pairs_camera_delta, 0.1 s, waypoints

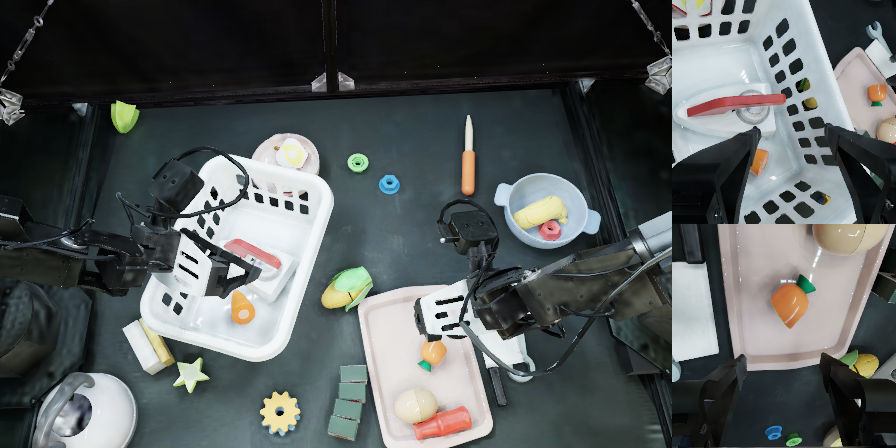R 144 126 740, -26 22 94, -95 12 -29, 61. L -125 53 716, 66 5 75, 71 29 -65, 52. Camera 791, -2 -44 -90

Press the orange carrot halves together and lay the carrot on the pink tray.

R: position x=+0 y=-2 z=-12 rotation rx=-3.2 ry=+8.4 rz=+10.8 | L: position x=-16 y=+23 z=+9 rotation rx=-11.1 ry=-12.6 rz=-8.8 grip=-14
